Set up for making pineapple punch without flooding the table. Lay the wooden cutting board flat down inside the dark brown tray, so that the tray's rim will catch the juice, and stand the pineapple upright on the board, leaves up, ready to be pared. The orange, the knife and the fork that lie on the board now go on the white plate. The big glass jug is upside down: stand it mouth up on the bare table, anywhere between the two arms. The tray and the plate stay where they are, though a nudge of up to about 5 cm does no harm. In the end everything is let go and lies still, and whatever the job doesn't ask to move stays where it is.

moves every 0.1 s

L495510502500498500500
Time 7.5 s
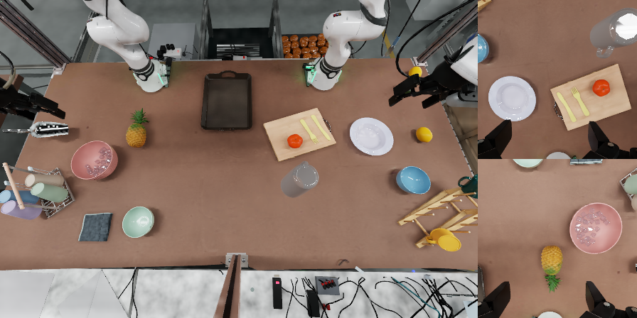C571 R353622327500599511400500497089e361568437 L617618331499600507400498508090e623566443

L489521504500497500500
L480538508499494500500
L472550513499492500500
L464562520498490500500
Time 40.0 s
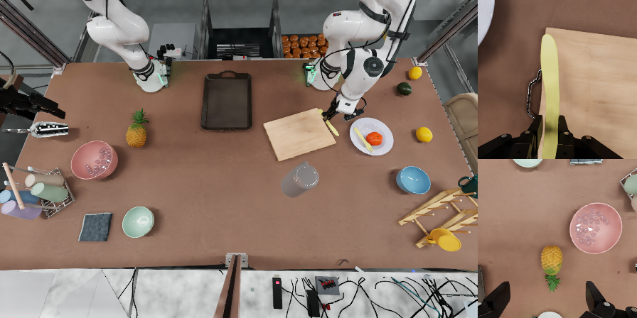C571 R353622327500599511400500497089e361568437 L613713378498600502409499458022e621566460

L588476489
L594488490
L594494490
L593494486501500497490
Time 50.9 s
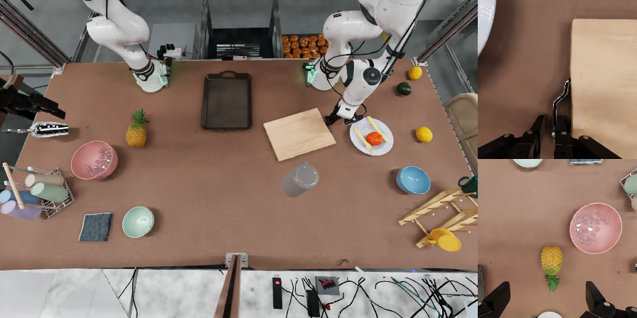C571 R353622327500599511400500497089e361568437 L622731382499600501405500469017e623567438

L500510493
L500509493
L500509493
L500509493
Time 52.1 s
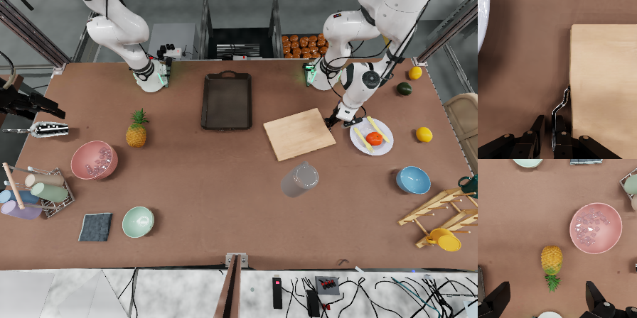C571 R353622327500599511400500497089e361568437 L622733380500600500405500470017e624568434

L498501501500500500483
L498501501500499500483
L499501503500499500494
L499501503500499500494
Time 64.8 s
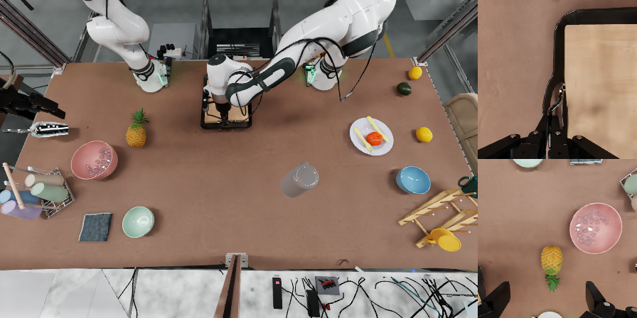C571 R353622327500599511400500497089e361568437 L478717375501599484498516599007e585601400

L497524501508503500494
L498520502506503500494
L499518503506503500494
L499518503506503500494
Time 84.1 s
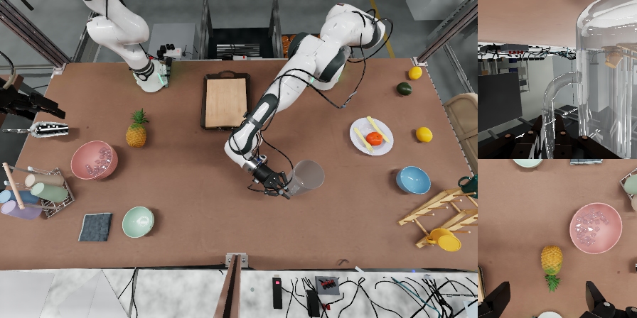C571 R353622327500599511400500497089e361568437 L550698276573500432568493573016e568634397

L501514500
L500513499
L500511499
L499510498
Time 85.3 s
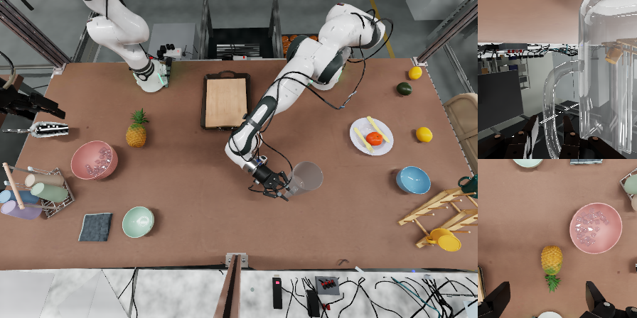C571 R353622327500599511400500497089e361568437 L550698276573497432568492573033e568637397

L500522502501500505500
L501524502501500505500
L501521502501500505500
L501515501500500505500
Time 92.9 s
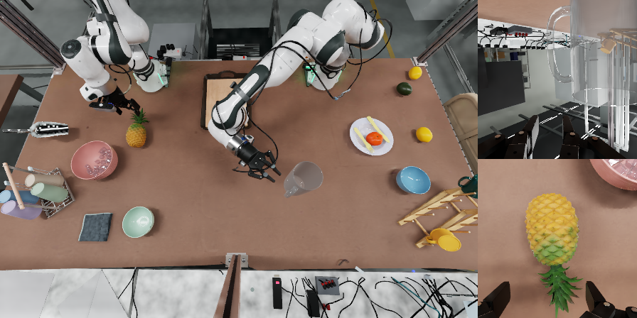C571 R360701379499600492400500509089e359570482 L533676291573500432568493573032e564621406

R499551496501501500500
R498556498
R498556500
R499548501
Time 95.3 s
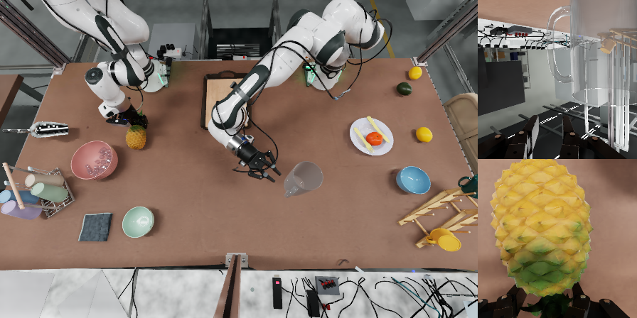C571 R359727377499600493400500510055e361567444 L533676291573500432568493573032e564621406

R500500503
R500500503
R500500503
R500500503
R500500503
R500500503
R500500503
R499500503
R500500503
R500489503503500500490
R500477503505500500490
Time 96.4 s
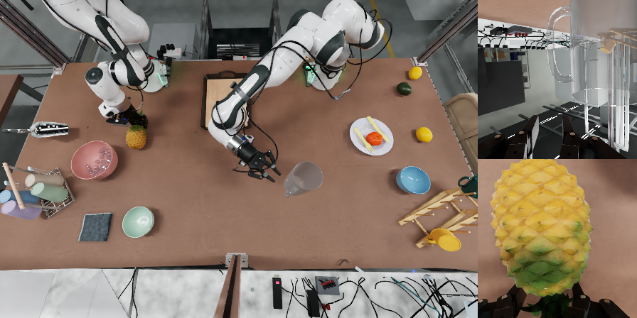C571 R360727378499600494400500510055e361567446 L533676291573500432568493573032e564621406

R507460506509502499490
R513443503510504499490
R535438506512508499490
R555439512514513499490
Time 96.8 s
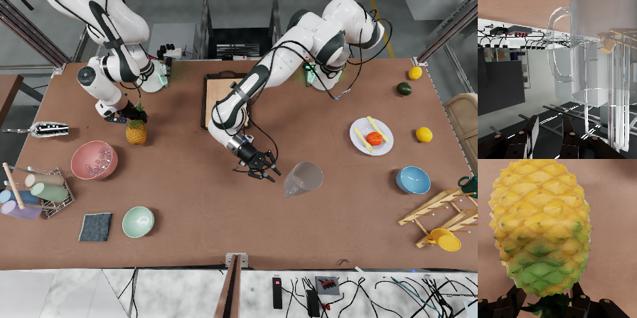C571 R363718382501600507401500511055e360566456 L533676291573500432568493573032e564621406

R571447519516517499490
R579454522518518499490
R580458523519519499490
R579460522520519498490
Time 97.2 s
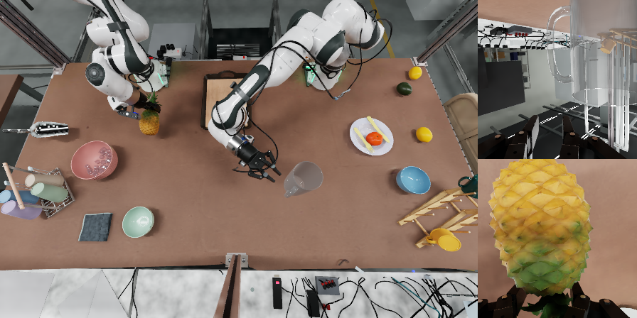C571 R388705392508596528404500528055e361566465 L533676291573500432568493573032e564621406

R578462521522519497490
R579464519523519496490
R580468518525519495490
R582471516526519495490
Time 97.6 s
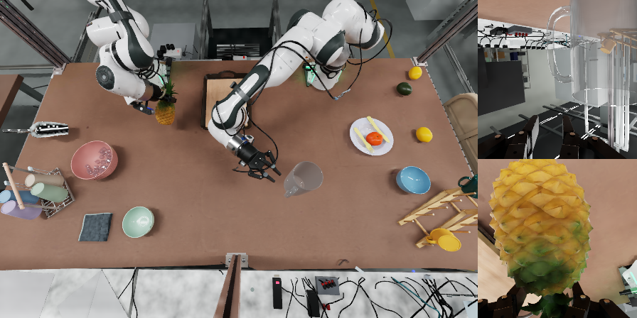C571 R413695401523586545411500545055e362566462 L533676291573500432568493573032e564621406

R583475516528520493490
R584476515529520492490
R585478516530520490490
R585479516530519488490
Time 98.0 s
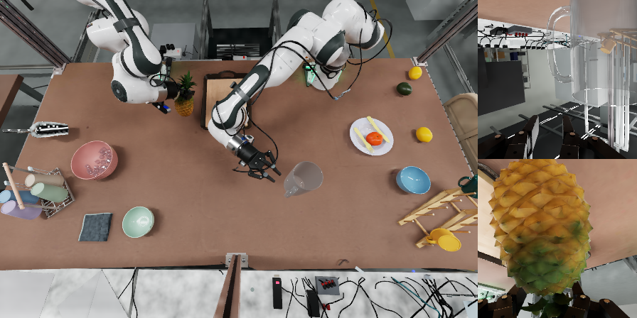C571 R435689408542570558420498560055e366566453 L533676291573500432568493573032e564621406

R586482518530519486490
R586485519529519484490
R583488520528519482490
R580491521526518480490
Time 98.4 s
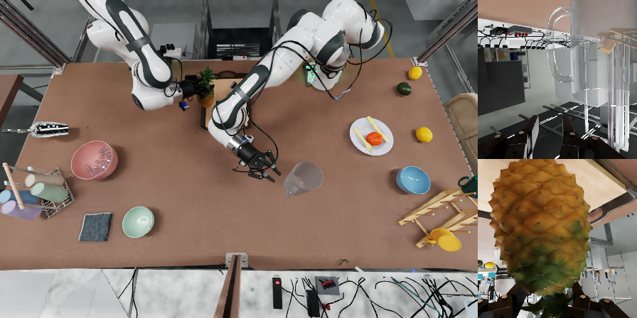C571 R464684416570538561437493577055e373568441 L533676291573500432568493573032e564621406

R568499519522515481490
R557505517519512483490
R536513509513507489490
R521517503508503494490
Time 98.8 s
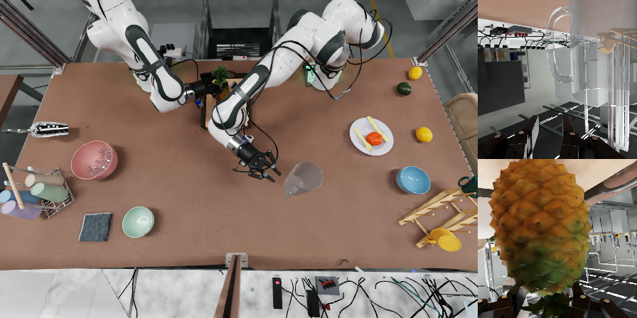C571 R479687422582517554447489584055e381573431 L533676291573500432568493573032e564621406

R512509497505500496490
R511499494503499497490
R510492494503499497490
R509490494502499497490
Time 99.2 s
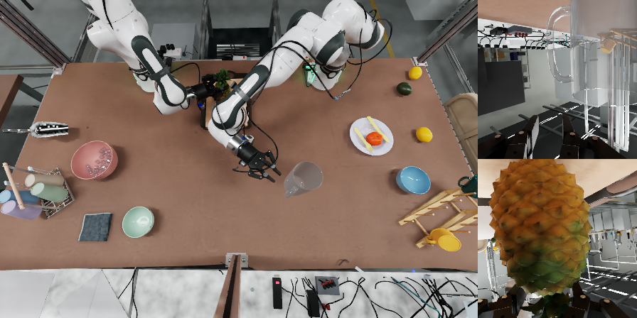C571 R480691422583516554447488584055e384575427 L533676291573500432568493573032e564621406

R508490496502499498490
R507490496502499498490
R506492497502499498490
R504495498
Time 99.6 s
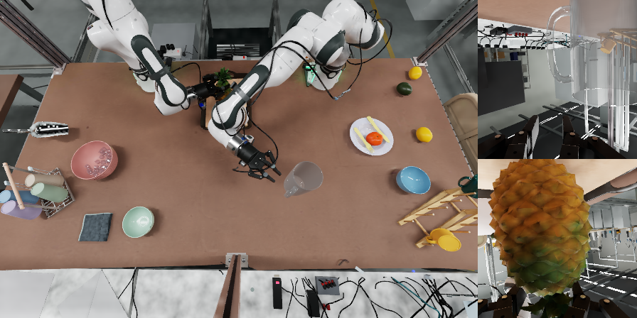C571 R481689421583514554447490584055e384575427 L533676291573500432568493573032e564621406

R502499499
hold
hold
hold
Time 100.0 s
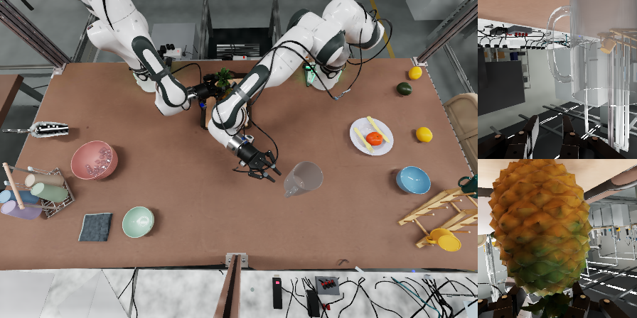C571 R482689421583513555446489584055e384575426 L533676291573500432568493573032e564621406

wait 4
R498499501
R498499501
R498499501
R499499501
R499499502
R499499502
R499500502
R499500502
R499500502
R499503502
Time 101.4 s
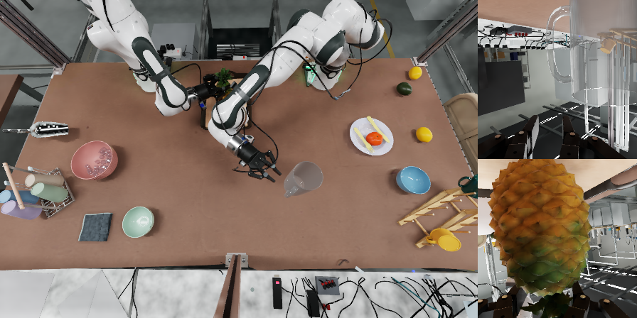C571 R482689421583513555446488584055e384576426 L533676291573500432568493573032e564621406

R499507501
R499510501
R499513501
R499515501
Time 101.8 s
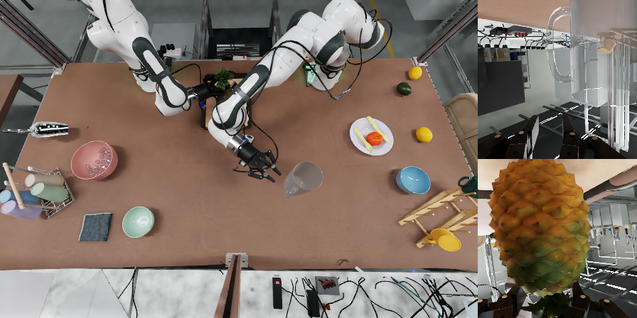C571 R482689421582513555446487583055e385576425 L533676291573500432568493573032e564621406

R500515500
R500515499
R501515499
R501515498
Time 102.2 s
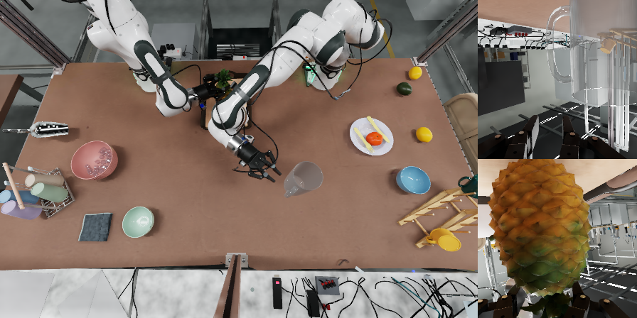C571 R481691422582513555446485583055e385577424 L533676291573500432568493573032e564621406

R501515497
R501514497
R501512497
R501511497497500499534
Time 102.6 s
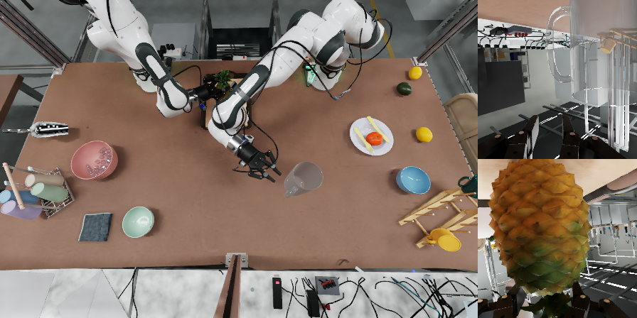C571 R481692422582512555446485583055e386577423 L533676291573500432568493573032e564621406

R501510497497500499534
R501510497497500499534
R501509498498500499527
R500507498499500500514
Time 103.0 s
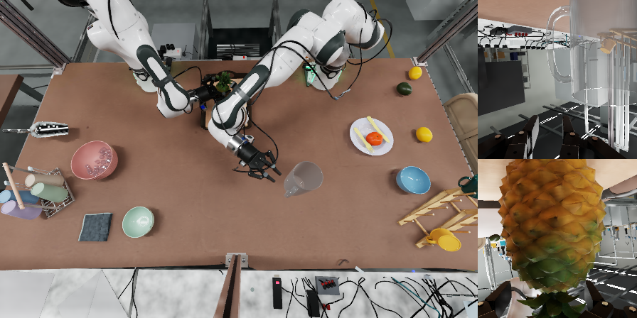C571 R482694421582513555446487583088e387578422 L533676291573500432568493573032e564621406

R500505499
R500503499
hold
hold
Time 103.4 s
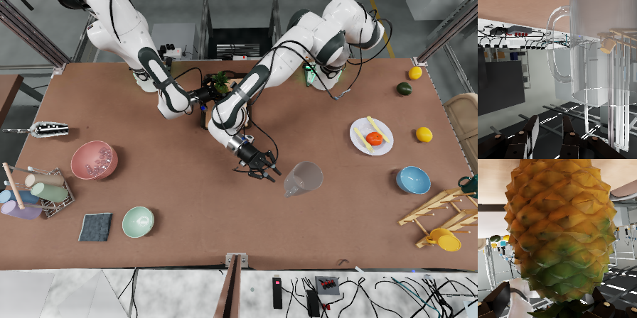C571 R482695421582513555446487583089e387579421 L533676291573500432568493573032e564621406

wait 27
R496500502
R494501503
R489501500
R486501498
R479499490
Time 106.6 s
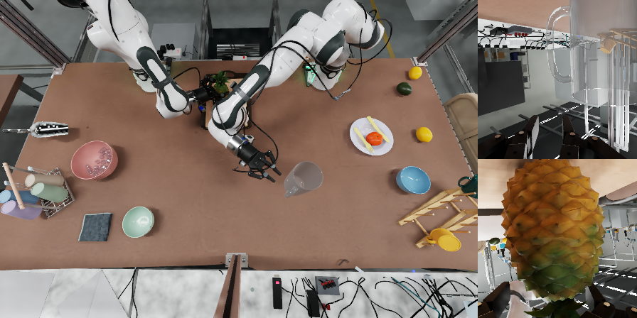C571 R479696421582515556446487583089e386578421 L533676291573500432568493573032e564621406

R474497484
R469495478
R466493476501501497500
R464486474501501497500
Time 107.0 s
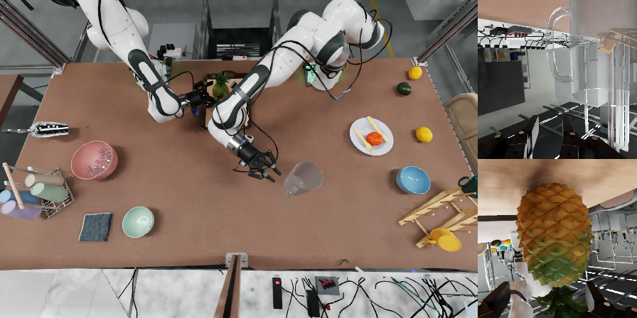C571 R470696416581516556446487583089e383578420 L533676291573500432568493573032e564621406

R462479474501501497500
R465472475502501497500
R467467477
R473469483
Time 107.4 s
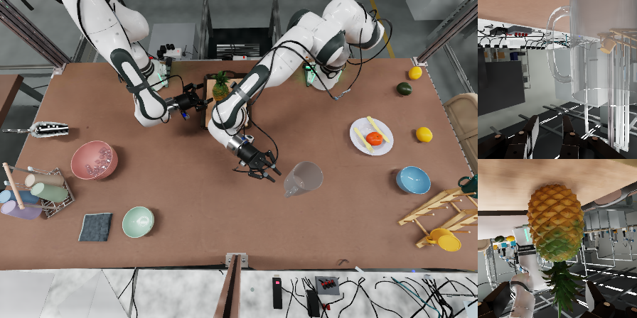C571 R459690408582514556446487583089e378576421 L533676291573500432568493573032e564621406

R479473487
R487482494
R493490498
R497495501
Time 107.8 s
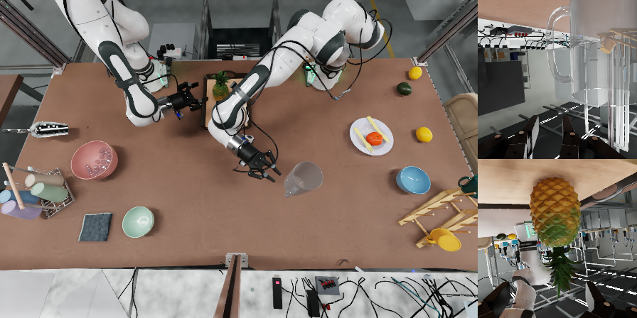C571 R455686405582515555446487583089e374573425 L533676291573500432568493573032e564621406

R498497501
R498497500
R499497499
R499497499
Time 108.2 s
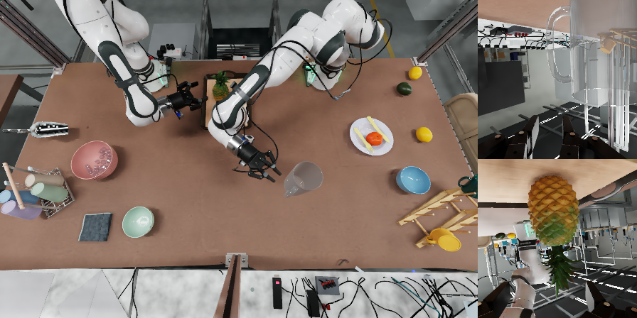C571 R455685406582514555446487583089e374573425 L533676291573500432568493573032e564621406

R499499498
hold
hold
R502502501
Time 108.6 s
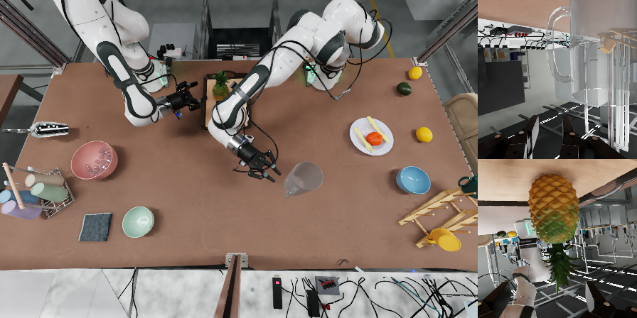C571 R454684405583513555446487583089e374573425 L533676291573500432568493573032e564621406

R502502501
R501502500
R501502499
R500502499
R500502499
R500502499
R501502499
R501502499
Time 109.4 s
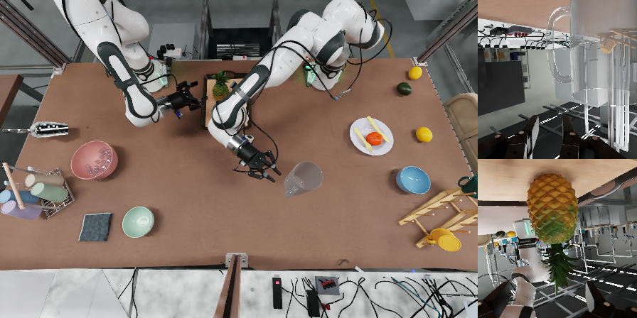C571 R454684406582513555446487583089e374573425 L533676291573500432568493573032e564621406

R501501499
hold
hold
R501500498
hold
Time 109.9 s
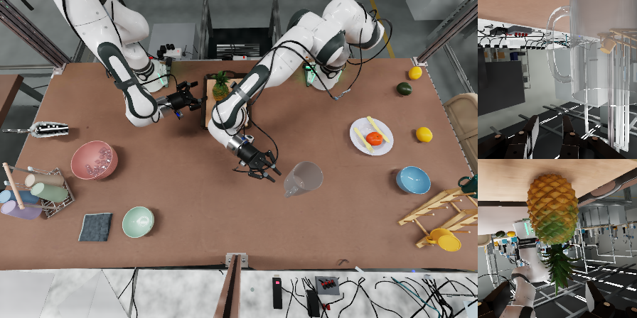C571 R455685405582513555446487583089e374574424 L533676291573500432568493573032e564621406

hold
hold
hold
hold
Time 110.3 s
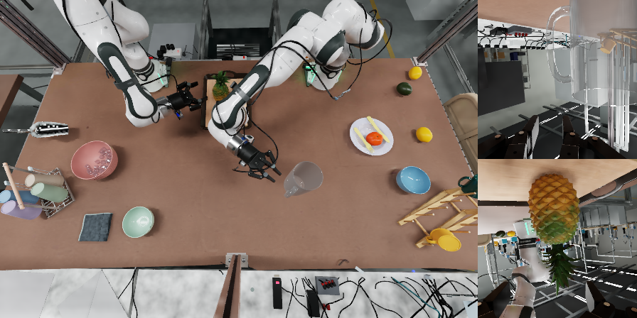C571 R455685405582513555446487583089e374574424 L533676291573500432568493573032e564621406

hold
hold
hold
hold
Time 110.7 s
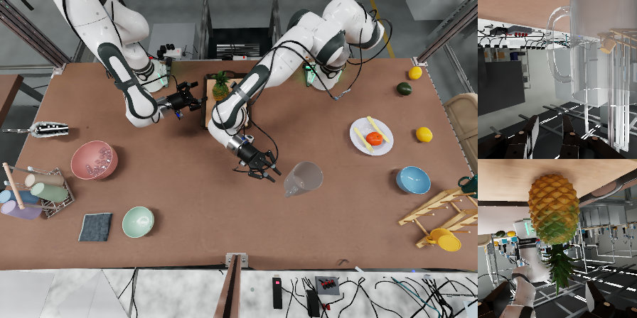C571 R455685405582513555446487583089e374574424 L533676291573500432568493573032e564621406

hold
hold
hold
hold
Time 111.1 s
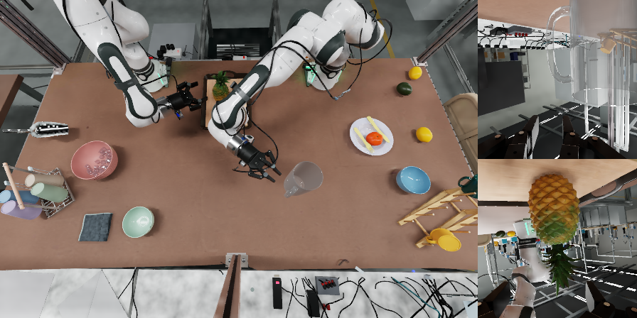C571 R455685405582513555446487583089e374574424 L533676291573500432568493573032e564621406

done
